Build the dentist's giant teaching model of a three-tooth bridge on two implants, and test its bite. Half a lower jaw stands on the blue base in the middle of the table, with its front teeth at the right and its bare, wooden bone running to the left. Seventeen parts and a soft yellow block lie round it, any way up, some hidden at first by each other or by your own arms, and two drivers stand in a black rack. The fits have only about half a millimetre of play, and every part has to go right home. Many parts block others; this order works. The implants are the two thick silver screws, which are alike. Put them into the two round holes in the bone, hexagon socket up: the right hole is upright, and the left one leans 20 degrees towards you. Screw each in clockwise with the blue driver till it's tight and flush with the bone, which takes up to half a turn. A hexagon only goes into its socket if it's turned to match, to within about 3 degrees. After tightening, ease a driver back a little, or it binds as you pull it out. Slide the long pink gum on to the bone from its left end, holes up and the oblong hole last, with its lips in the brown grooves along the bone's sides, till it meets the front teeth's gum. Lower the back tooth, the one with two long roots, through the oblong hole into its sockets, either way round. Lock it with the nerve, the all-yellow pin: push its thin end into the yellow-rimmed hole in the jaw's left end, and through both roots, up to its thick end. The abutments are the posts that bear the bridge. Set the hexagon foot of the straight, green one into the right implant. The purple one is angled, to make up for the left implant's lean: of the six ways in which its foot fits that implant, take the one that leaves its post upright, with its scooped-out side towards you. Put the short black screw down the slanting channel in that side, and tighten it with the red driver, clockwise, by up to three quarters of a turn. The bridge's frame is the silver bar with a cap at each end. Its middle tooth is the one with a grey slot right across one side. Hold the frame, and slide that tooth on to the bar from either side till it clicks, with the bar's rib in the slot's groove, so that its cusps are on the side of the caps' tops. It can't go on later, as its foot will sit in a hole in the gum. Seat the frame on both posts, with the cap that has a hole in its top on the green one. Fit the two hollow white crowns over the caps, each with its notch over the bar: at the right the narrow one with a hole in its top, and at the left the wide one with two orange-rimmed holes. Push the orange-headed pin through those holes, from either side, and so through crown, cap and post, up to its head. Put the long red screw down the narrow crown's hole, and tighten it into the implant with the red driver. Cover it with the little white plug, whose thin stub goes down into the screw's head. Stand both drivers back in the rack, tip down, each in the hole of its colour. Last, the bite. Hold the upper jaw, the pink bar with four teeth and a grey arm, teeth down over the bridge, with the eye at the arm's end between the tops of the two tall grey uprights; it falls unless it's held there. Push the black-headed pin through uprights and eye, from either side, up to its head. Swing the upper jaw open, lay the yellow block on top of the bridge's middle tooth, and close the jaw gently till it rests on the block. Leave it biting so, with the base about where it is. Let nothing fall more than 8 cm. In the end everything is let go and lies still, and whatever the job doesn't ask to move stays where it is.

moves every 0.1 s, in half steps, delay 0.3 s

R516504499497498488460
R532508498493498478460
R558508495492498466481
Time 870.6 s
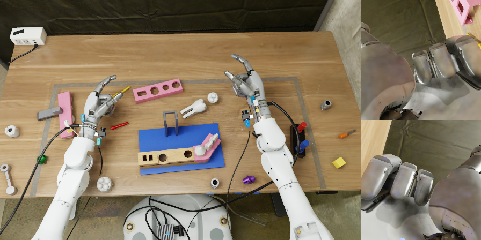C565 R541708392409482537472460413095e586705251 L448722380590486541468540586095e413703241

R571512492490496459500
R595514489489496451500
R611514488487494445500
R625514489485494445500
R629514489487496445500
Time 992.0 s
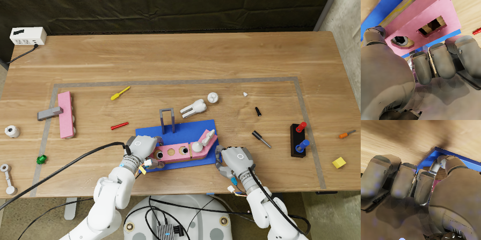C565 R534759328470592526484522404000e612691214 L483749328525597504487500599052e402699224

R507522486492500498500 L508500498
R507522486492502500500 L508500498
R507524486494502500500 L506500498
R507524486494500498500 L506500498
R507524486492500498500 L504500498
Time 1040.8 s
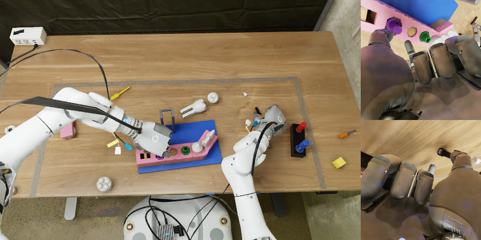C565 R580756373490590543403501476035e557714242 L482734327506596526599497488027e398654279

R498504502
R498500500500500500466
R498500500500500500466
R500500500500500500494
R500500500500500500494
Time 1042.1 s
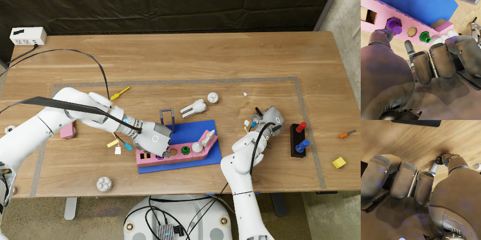C565 R580760374490590543403501477010e555713243 L482734327506596526599497488027e398654279

R498452504
R498466506
R498486504
hold
hold
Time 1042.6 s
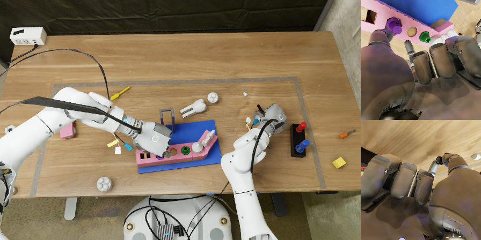C565 R580753374490590543403501477010e556713244 L482734327506596526599497488027e398654279

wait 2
R494494498506492494494 L500474498500498496500
R490488495513484489494 L498450498500496494500
R489488487519474483494 L494422508503488490500
R489490483521470479494 L493408516503482482500
R493488476525466473494 L489398525503472474500
R487486475528462471494 L484394529504464468500
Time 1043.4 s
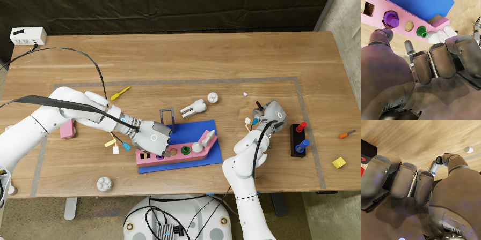C565 R578749375491588547404506471010e558714240 L482729326508596525599494489027e396653278

R488486471528462469494 L480422533504460464500
R488484471528462467494 L478454533502460462500
R485484473526460467494 L482500529500460462500
R481482473526460465494 L484530529500458462500
R479476473526462463494 L487568521496462464500
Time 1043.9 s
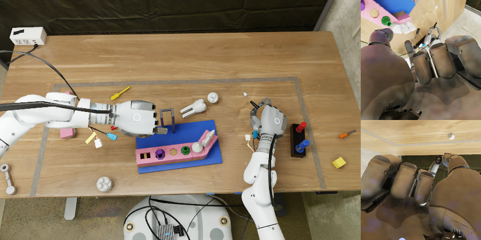C565 R571741372491573568427541446010e574714222 L481702333528590533592465517027e383648263

R473474475526462463494 L489592513496464466500
R467468472526462463494 L494602508496470470500
R464468470526464461494 L496602500495476476500
R454464467526464459494 L498584500495482482500
R448462465526466459494 L500568498497486488500
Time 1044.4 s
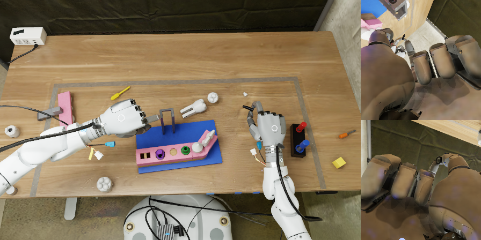C565 R564734366485559580462571441010e590708218 L479708342542577547566438542027e379655250

R438456459528468457494 L502538498498492494500
R428454454530470458494 L502518494e506520492
R417454445532474458494 L500504498e502512492
R411454441532476458494
R399456433534480458494
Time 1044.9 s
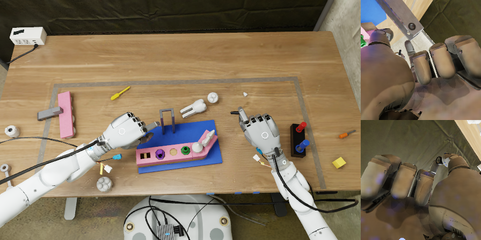C565 R550722356478543587514590459010e604699221 L478725343546571552550430552027e383667248

R393460432536484460494
R386472426536484462494
R386480428536486462494
R389492432532486458494
R393502436529484453494e519482523
